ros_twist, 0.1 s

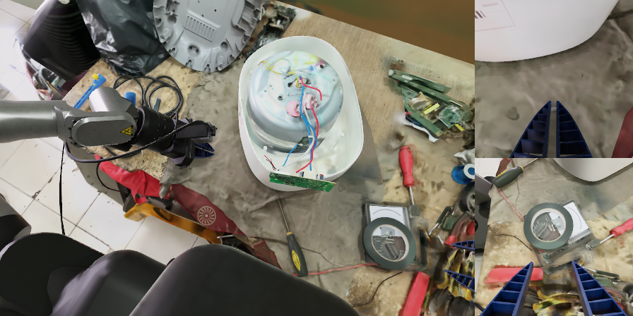R 309 -416 133, 5 57 -82, 100 -9 0, 54. L 353 181 36, 25 -57 -78, -92 -39 -1, 8. Camera 134 4 769, 30 13 -95, 39 -92 0

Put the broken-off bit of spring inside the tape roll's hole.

right_twist: {linear: {x: 0.000, y: 0.000, z: 0.000}, angular: {x: 0.00, y: 0.00, z: 0.00}}
right_gripper: {position: 0.055}
left_twist: {linear: {x: -0.179, y: -0.212, z: 0.030}, angular: {x: 0.43, y: -0.01, z: -0.60}}
left_gripper: {position: 0.000}
